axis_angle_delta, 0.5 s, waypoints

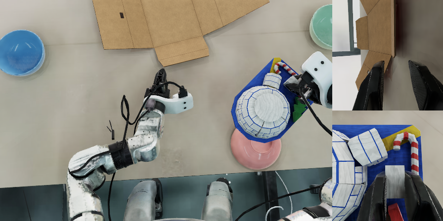R 340 -290 160, 47 42 -78, 67 -74 1, 18. L 408 4 55, 88 -22 -41, -44 -9 -90, 28. Camera 140 12 826, 22 -1 -98, -5 -100 0

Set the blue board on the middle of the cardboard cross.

right position: -0.2 -0.5 -0.3; rotation: -0.09 0.65 -0.76 1.0; gripper: 0.0
left position: 0.1 -0.4 0.4; rotation: -0.01 -0.79 -0.61 0.9; gripper: 2.7
